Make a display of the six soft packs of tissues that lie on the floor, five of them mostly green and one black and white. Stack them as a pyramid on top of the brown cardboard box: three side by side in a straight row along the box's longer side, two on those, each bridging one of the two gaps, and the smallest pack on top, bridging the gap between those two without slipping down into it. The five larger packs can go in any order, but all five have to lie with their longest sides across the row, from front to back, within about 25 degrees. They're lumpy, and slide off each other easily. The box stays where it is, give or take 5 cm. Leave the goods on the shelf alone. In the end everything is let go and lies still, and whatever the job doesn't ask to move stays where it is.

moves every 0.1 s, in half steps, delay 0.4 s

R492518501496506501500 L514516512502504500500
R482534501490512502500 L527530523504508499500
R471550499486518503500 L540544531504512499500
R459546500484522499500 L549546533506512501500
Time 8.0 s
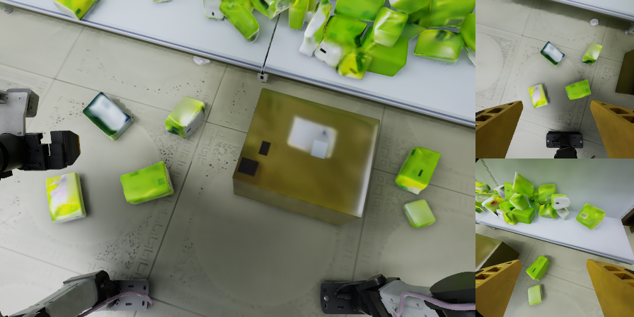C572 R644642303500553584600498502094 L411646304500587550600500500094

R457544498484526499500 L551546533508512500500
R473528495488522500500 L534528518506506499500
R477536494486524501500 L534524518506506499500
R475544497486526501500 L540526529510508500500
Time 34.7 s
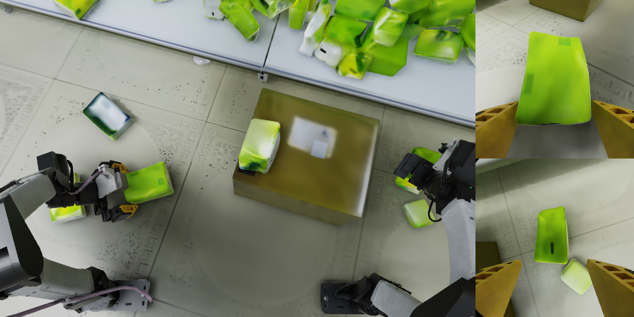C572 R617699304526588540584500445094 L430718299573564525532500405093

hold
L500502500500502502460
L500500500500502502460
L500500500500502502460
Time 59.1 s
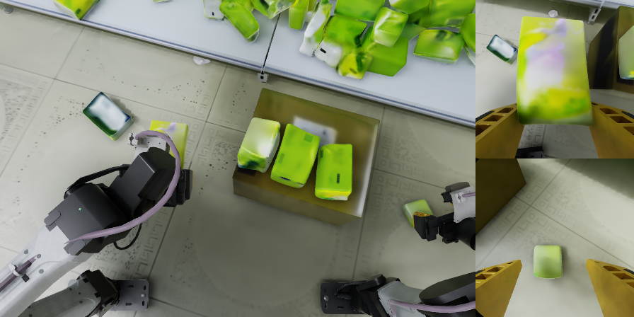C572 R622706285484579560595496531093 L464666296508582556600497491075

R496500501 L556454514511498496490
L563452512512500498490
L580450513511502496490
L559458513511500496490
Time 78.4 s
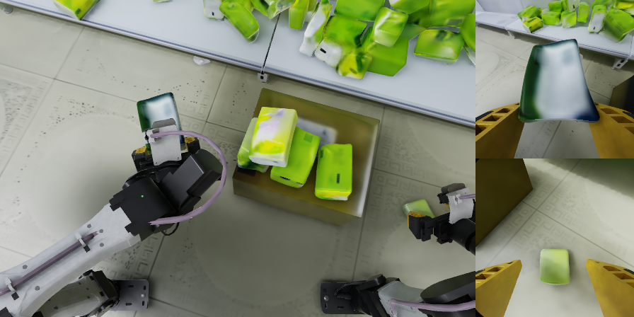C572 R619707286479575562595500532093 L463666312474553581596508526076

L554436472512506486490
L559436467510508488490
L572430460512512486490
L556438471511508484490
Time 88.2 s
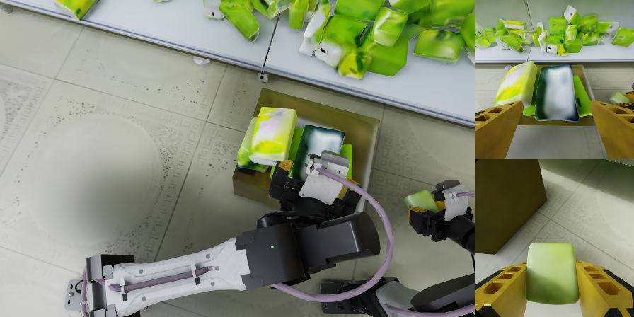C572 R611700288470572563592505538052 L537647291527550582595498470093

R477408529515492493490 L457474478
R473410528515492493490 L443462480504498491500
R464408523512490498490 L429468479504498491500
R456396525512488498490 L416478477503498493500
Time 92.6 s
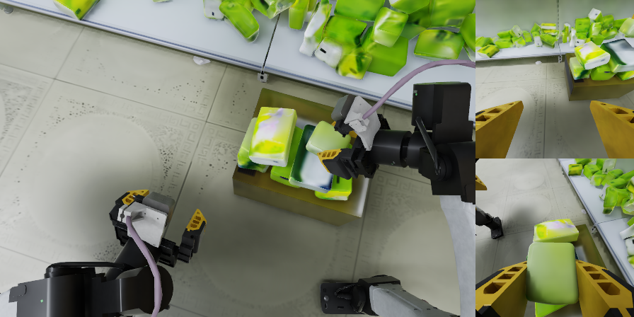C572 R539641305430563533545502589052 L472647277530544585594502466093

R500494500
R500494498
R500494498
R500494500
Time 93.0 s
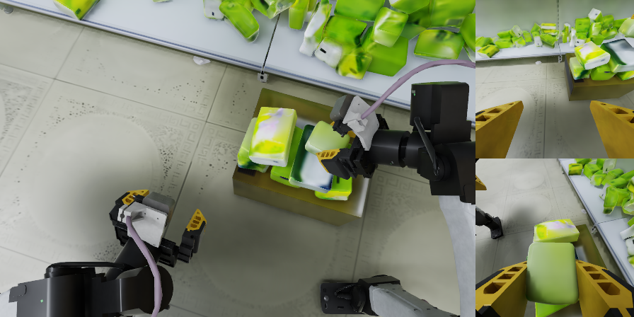C572 R539641305431564533545502589052 L472647277530544585594502466093

R500494500
R485496507
R472498513507500503490
R459512520505502505490
R461530520501504506490
R468538512494506503490
R479530506494506503490
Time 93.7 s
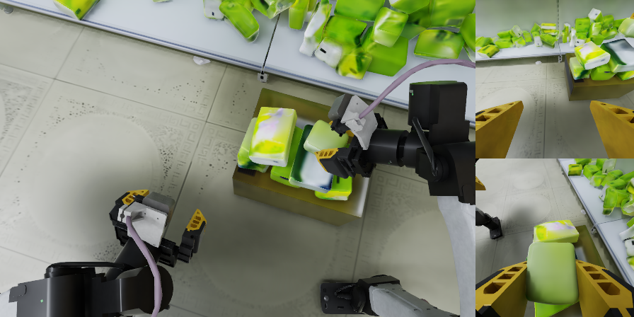C572 R537641306430563535544500590052 L472647277530544585594502466093

R486526503496506503490
R494526501
R497524496
R497518496
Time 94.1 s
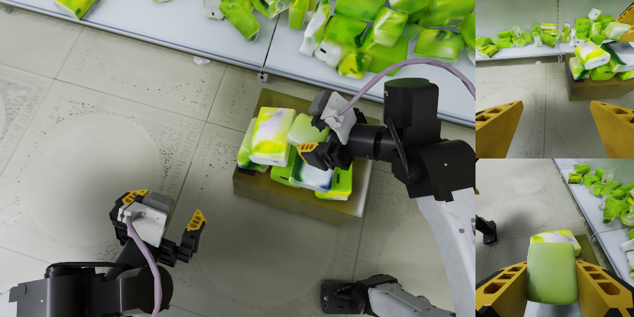C572 R530644310428559537544497590052 L472647277530544585594502466093

R499516496
R501516496
R503514495
R503512495
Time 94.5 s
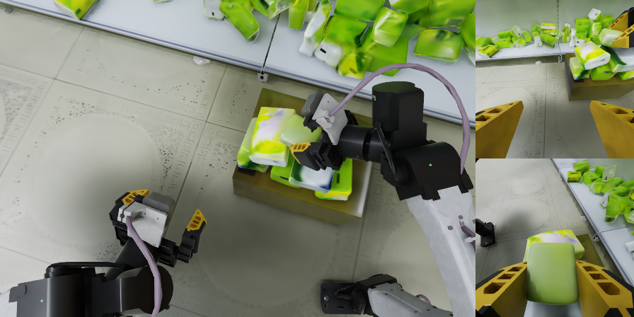C572 R528648311428559537545499589052 L472647277530544585594502466093

R503510493
R503508493
R503506493
R503506493
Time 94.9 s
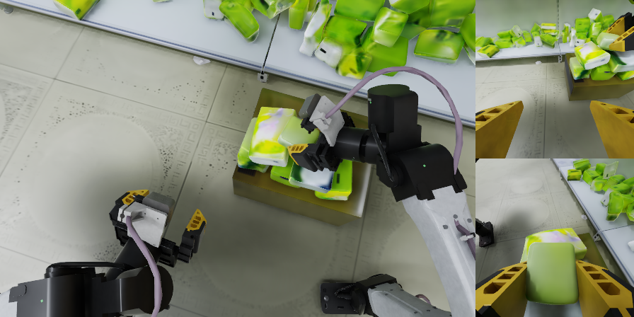C572 R527650311428559537546499589052 L472647277530544585594502466093

R503506495
R503506493
R501506496
R502504498
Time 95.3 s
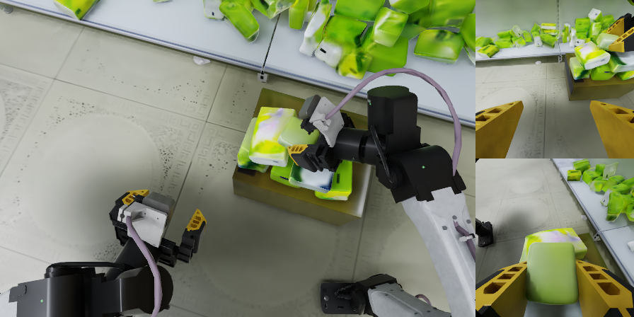C572 R527650311428559538546499589052 L472647277530544585594502466093

R502504500
R502504500
hold
R502502500500500500525
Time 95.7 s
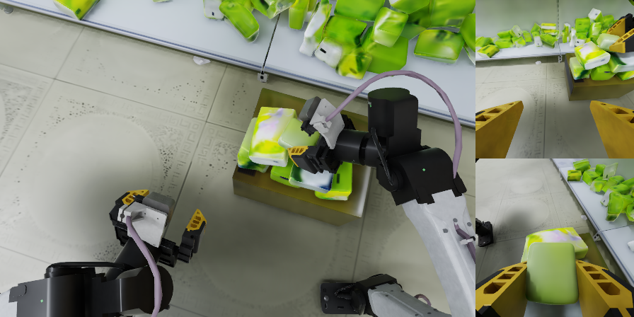C572 R528650311428559538546498589052 L472647277530544585594502466093

R500502500500500500525
R500502500500500500519
hold
R500486502
R500474502
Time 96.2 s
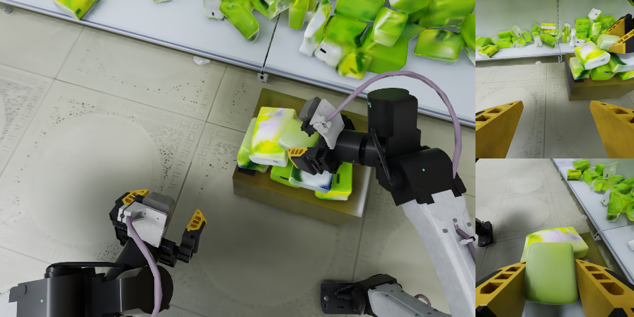C572 R528651311429559538546499589066 L472647277530544585594502466093

R500454502
R500432508506500501500
R498424513506500501517
R497426515504500501517
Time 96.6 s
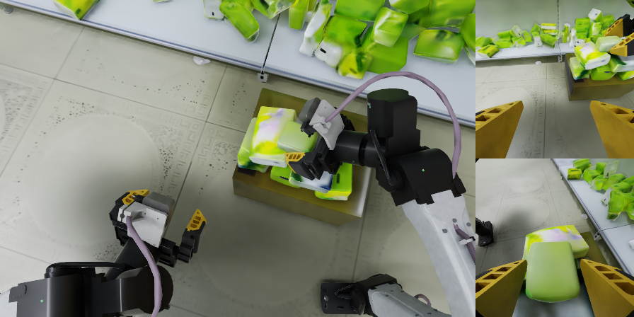C572 R528651310429560537546500589076 L472647277530544585594502466093

R506436509502500502509
R515442503503500504500
R539454491503498507500
R554462486506498511500
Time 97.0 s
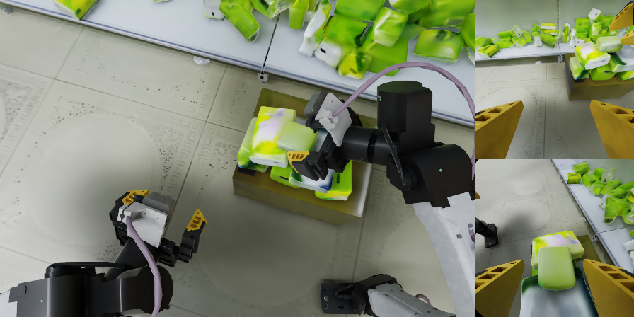C572 R528642309429559538546499589089 L472647277530544585594502466093

R546470483508494509500
R534462475514490510500
R528460474514490512500
R528460478514490512500
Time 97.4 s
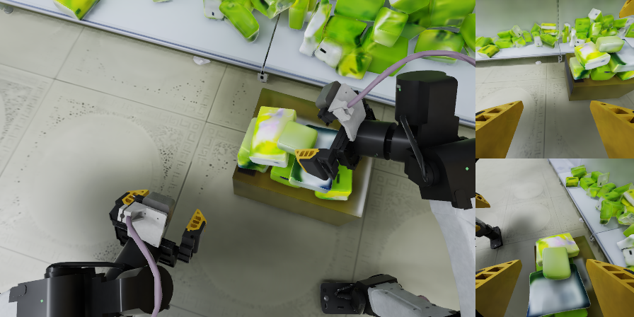C572 R532635308429559538548502588093 L472647277530544585594502466093

R521464482514490510500
R516466487514490508500
R512468488516492507500
R512468488516492507500
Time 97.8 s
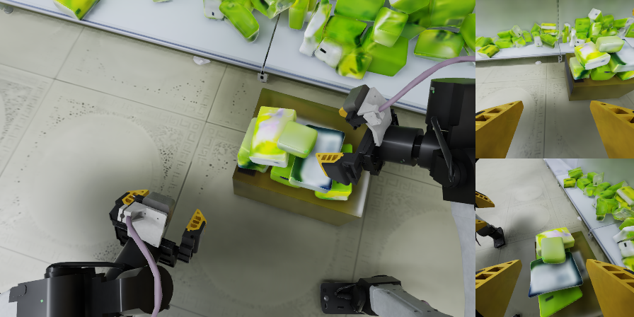C572 R540633305427556539549504587093 L472647277530544585594502466093

R510470488513494506500
R510474488511494506500
R512476490511494506500
R509476492511494504500
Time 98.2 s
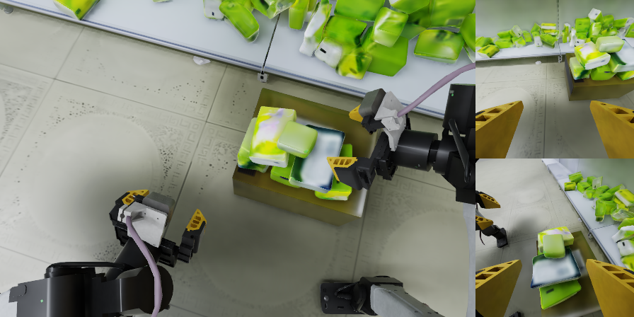C572 R543631303425554539548504588093 L472647277530544585594502466093

R503476495511494504500
R499476496511494504500
R500478498509496502500
R500478498509496502500
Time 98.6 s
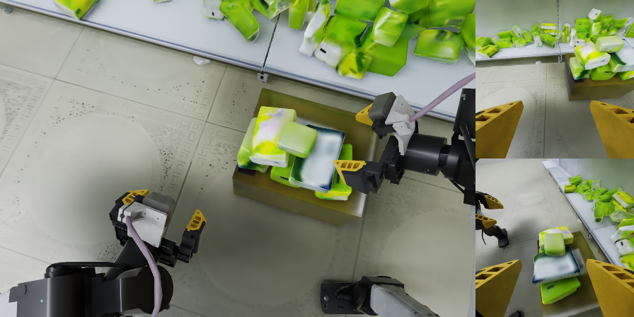C572 R546631301424552539548504588093 L472647277530544585594502466093

R500478498509496502500
R500484500507498503500
R500492500
hold
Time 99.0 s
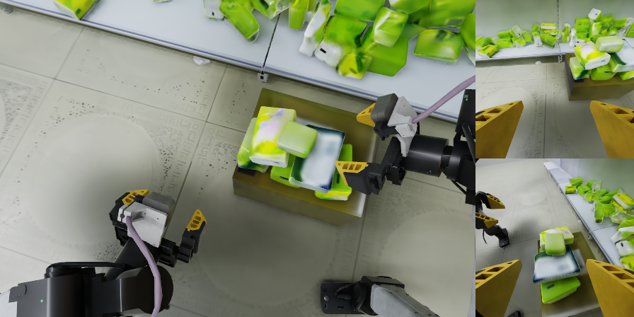C572 R546630301423551539547503588093 L472647277530544585594502466093

hold
hold
hold
hold
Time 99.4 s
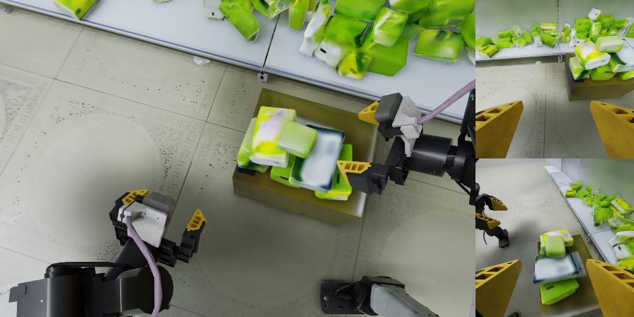C572 R546628300422549539546501589093 L472647277530544585594502466093

hold
hold
hold
hold
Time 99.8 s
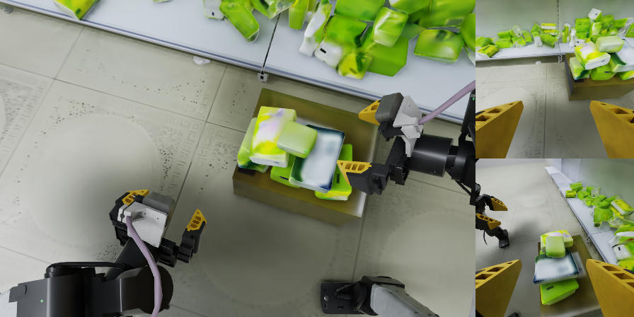C572 R546627300422549539546501589093 L472647277530544585594502466093

hold
hold
hold
hold
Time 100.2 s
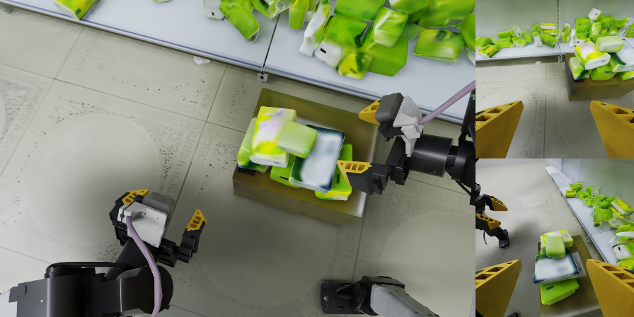C572 R546627300422549539546501589093 L472647277530544585594502466093

hold
hold
hold
hold
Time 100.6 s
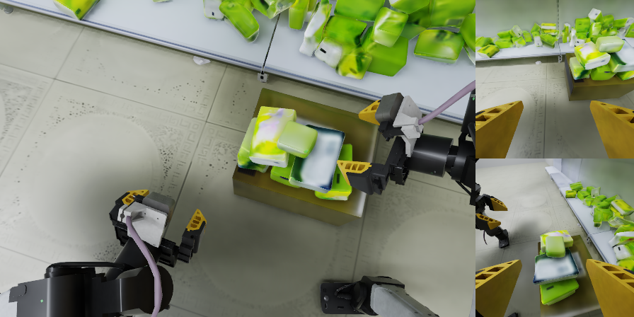C572 R546627300422549539546501589093 L472647277530544585594502466093

done
